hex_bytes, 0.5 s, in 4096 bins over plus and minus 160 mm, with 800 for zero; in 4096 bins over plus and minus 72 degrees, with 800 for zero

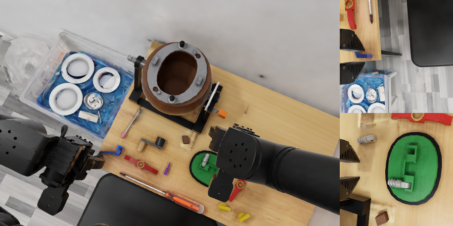R 155 843 134, 10 95 29, -94 0 34, 27. L -210 833 68, 9 98 15, -88 1 47, 20. Camera 884, 0 97 23, 100 0 0

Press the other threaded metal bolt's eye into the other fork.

81A4D87FA7F08087B7C28800800800800800800D06
